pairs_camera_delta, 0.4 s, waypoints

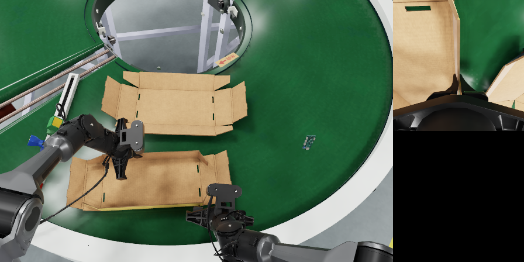R 50 210 830, -11 -3 99, -99 -11 -11, 81. L -166 65 880, 42 31 85, -6 -93 37, 3. Camera 850, 5 -48 -88

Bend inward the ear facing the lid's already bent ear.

R: position x=+12 y=-10 z=+11 rotation rx=+1.9 ry=-5.2 rz=-11.8 grip=+1 | L: position x=+0 y=+21 z=+3 rotation rx=-4.0 ry=+0.8 rz=+4.0 grip=-3
